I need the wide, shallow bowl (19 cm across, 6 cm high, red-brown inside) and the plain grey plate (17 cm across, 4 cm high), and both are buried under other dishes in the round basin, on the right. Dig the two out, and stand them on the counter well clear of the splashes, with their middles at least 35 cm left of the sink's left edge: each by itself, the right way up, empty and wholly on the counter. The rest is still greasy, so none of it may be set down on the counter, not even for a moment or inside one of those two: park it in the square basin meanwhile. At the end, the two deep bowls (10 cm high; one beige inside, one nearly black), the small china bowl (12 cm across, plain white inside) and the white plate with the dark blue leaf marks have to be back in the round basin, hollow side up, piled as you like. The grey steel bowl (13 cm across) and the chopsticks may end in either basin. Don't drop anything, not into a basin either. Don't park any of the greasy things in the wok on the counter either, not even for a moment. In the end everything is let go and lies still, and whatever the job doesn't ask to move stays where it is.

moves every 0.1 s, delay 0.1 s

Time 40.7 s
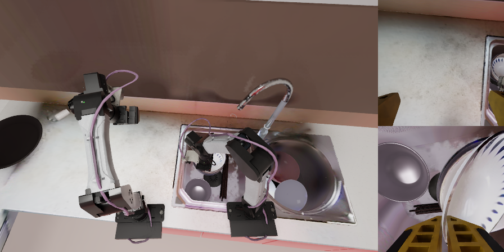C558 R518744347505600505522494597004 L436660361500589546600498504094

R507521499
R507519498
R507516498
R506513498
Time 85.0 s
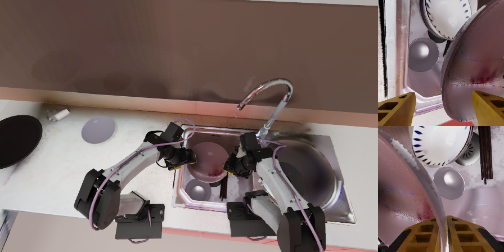C558 R539717333457589514583545467005 L497712337546588505587453514060

R500497502 L505512503
L504510503
L503507503
L502506503
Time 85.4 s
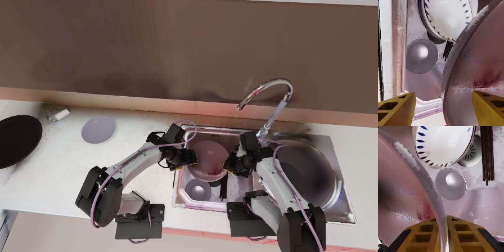C558 R538716333457589515583546467005 L498714338547588505587453514060

L501505502
L501505501
L500505501
L500505501
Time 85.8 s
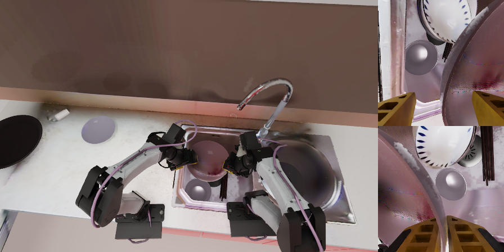C558 R538716333457589515583546467005 L499715338547588506587453514060

L500502501
hold
hold
hold
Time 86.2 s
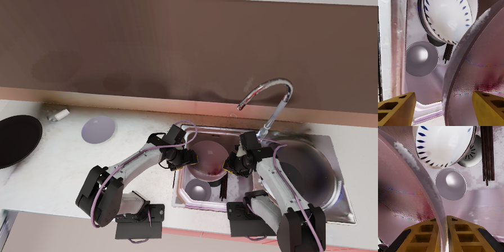C558 R538716333457589515583546467005 L499716338547588507587453514060

hold
hold
L500502499500500500460
L501503500500500500460
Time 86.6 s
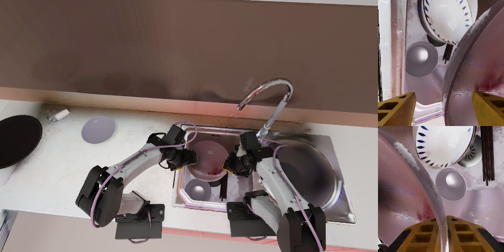C558 R538716333457589515583546467005 L499716338547588507587453514050

L501502500500500500460
L501501501500500500480
L500501501500500501494
L500500501501501501495
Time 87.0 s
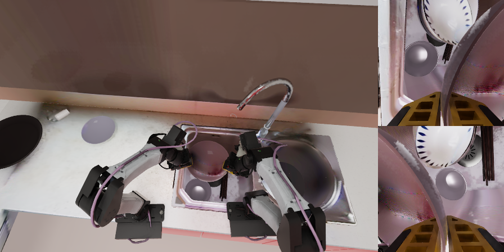C558 R538716333457589515583546468005 L499716338547588507587453515006

L500500501501501500496
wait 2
R500501500499501500540
R500501500499501500540
R502503499499501499528 L501498500
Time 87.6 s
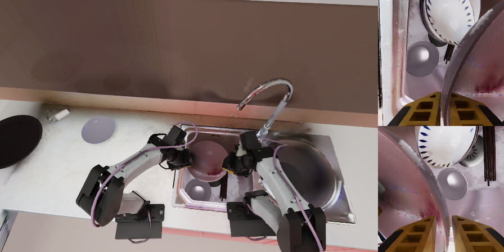C558 R537715334455588516582548469030 L498718338544589506588455515005

R505509494497501497500 L506492503502501496496
R505511492496501497500 L510489506503501494496
R505511492496501497500 L510489506503501494496
R505510493496501497500 L510489506503500494496
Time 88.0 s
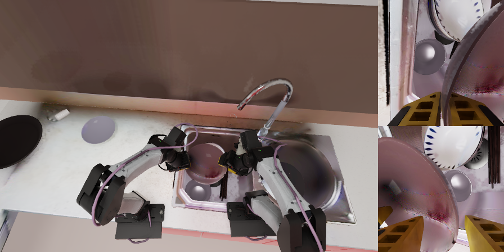C558 R537714335454587517581549469044 L497719337542591505589458515005

R511494492497500497500 L509490505502500495496
R516478491 L507490504502500496496
R524466491498501499500 L493491504501498497496
R526461491498500499500 L479493505501496497496
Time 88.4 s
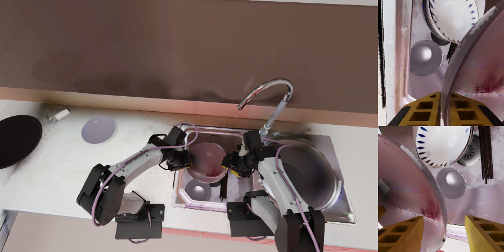C558 R541713333457589516581546465044 L498718338545589506588455514005

R521470488496498500500 L474496503500496499496
R520487487492498502500 L464502498498496502496
R522500489489500503500 L458509490495497503496
R527505494488503503500 L452511486493497503496
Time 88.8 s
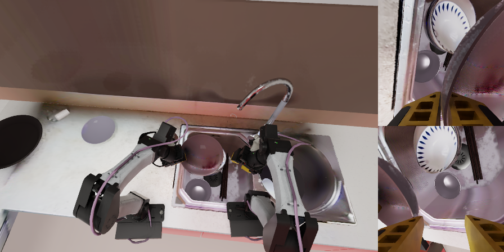C558 R550705334459590517579544458044 L491713343548587515585450518005

R517501497493500503500 L464512485493498503496
R519505500494501502500 L467511483493499503496
R523510501493503502500 L466511482493500502496
R530515503490507502500 L459510482492497501496
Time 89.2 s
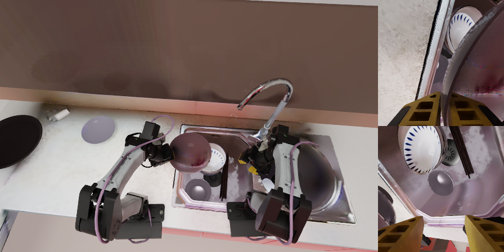C558 R558708334458590510575541447044 L478713343546587518584451524005

R533519505490507502500 L457510482492496501496
R535521507491507501500 L461510478492498500496
R536522508492507500500 L465509477492499499496
R536524508492507500500 L467507476492499498496
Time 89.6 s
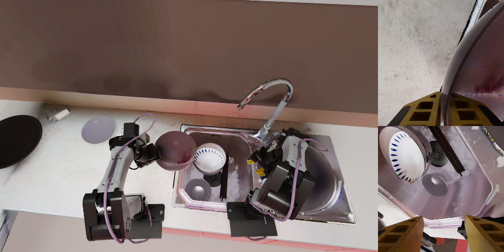C558 R568715334455589502566534433044 L462713344541588523582453533005

R537524509492508500500 L469506477492499497496
R537526508491508500500 L471505478492499496496
R527518506494505499500 L485504480491501495496
R526519505494506500500 L485503481492501494496
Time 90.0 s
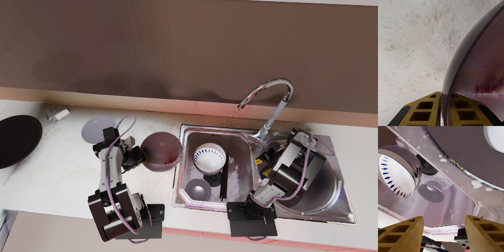C558 R579724337454589497558527423044 L448714342536589527580455539005

R528520505493508500500 L482502480492499493496
R534526505490511502500 L473503478491496493496
R526521503492508501500 L484503480491498493496
R525521503492508501500 L486503479492499492496
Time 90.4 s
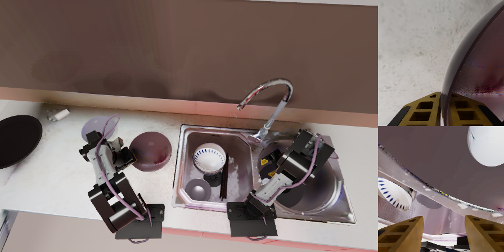C558 R587731339453588494551521417044 L436714341533589530578456544005

R525522502491509501500 L484503477491499491496
R530528503489511502500 L476504475490496490496
R523523501491509502500 L486503479491498491496
R522523500491509502500 L488503478492498490496
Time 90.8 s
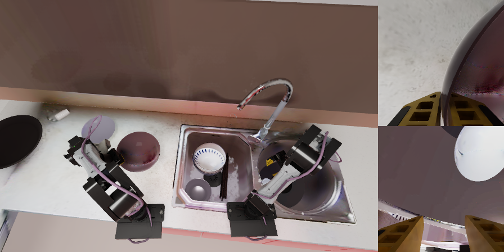C558 R596739341453588492543515411044 L424713339530589533576456549005

R523524500490510502500 L487504476491498489496
R527529501488511503500 L480505474490495488496
R520523498490509503500 L489505478491497488496
R515519497491508503500 L492505477492498488496
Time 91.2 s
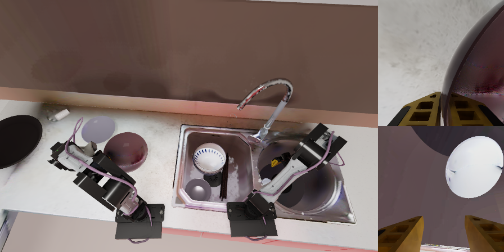C558 R605748343452587490533507406044 L411713337527590535573457553005

R513517497491508503500 L492506476492497487496
R516520498491508503500 L486506475491495485496
R510517495491507504500 L494506478492496486496
R502509493493504504500 L495506479492497485496
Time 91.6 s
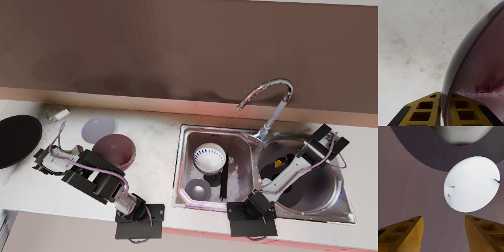C558 R611754344451587489526503403044 L399713333523590537570458558005

R496502493495502504500 L496507478492497484496
R494500494496501504500 L489508478493495483496
R494500494496501504500 L497508479493496484496
R494500494496500504500 L499509479493496484496
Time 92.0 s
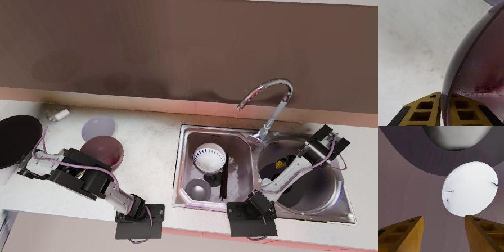C558 R612755344451587488524500403044 L386713330520590539567458562005

R494500495496500504500 L499510480494496483496
R494499495497500504500 L492512480494494482496
R494499495497500504500 L500512481494495482496
R495498496498500503500 L503515482495495483496
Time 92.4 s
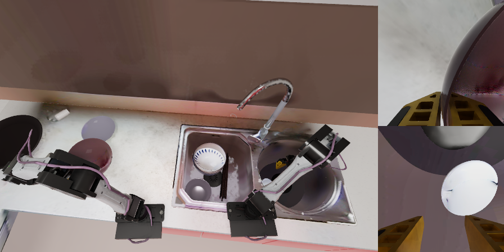C558 R612755343450586487523499403044 L375715327517590540563459566005

R497499498 L508518484495496482496
L507521485495497482496
L509520486496497482496
L516521487496498483496
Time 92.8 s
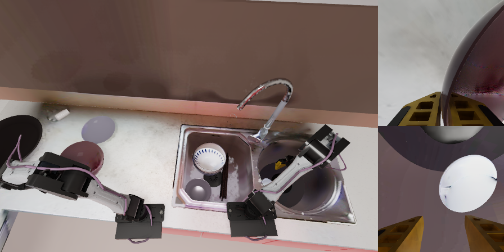C558 R611755343448584486523498403044 L367718324516590540560459569005

L523521490496499484496
L527521492496500484496
L529521492496500483496
L531523492496500482496
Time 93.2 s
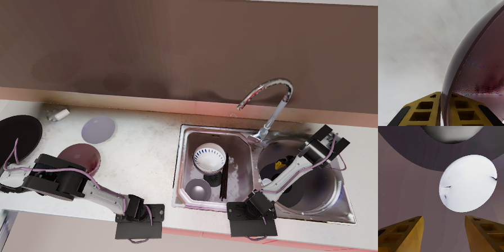C558 R611755343448584486523498403044 L363721323514590541559459569005

L533521491496500481496
L534521491496500481496
L535521491496500481496
L536522491496500481496
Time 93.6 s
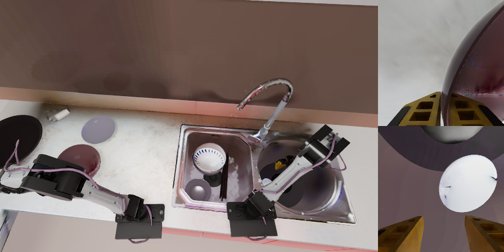C558 R611755343448584486523498403044 L362723323514590541559459569005

L536520491496500481496
L536518491496500481496
L535515491496499482496
L536514491496499482496
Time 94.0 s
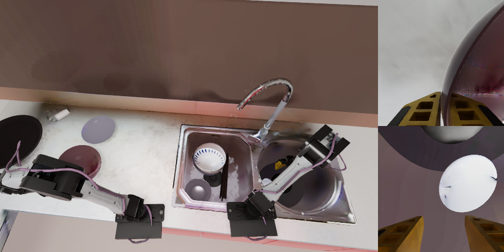C558 R611755343448584486523498403044 L362725323515590541560459569005

L536514491496499481496
L536513491496499481496
L534511492496500482496
L530509493496500484496
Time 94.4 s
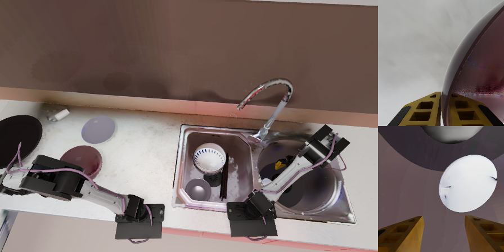C558 R611755343448584486523498403044 L364727323518589541557457570005

L524506494496501488496
L516504494496501492496
L510502495497501495496
L506501496497501498496
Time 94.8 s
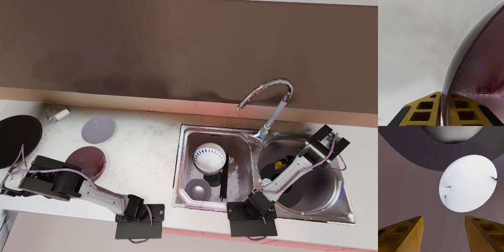C558 R611755343448584486523498403044 L370728322527588540552452570005

L503500497
L502500498
L501500497
L500500498
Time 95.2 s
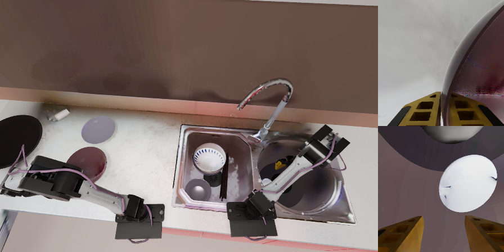C558 R611755343448584486523498403044 L371728321528587539551452571005

hold
hold
hold
R493512500499500500485 L499500499499500501536
R486524501497499501485 L499500499499500501536
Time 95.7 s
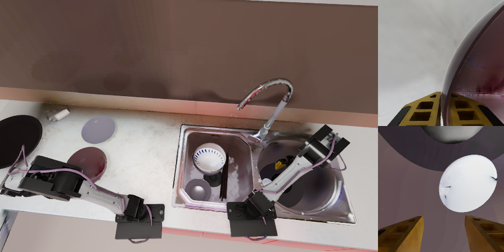C558 R611755343448584486523498403041 L371728321529588539551452571011

R479534499497499501491 L498500500500500501524
R474538497497499502500 L496499502
R478531497 L492489499
R485525499 L489480495
